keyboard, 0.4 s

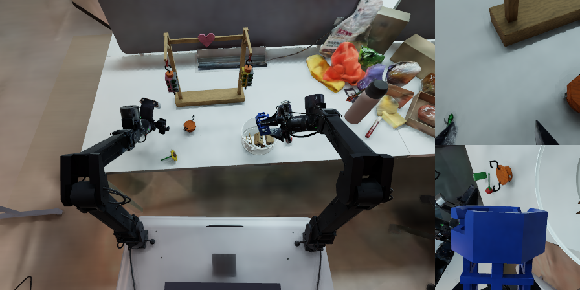R 161 696 458, -89 42 18, 36 88 -30, 38. L -259 773 550, 23 63 74, 96 -1 -29, 58. Camera 865, -1 87 48, 100 1 0

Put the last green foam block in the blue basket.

R> i7 q4 l2 x38 L> a46 f2 w9 k4 q5 j1 x8
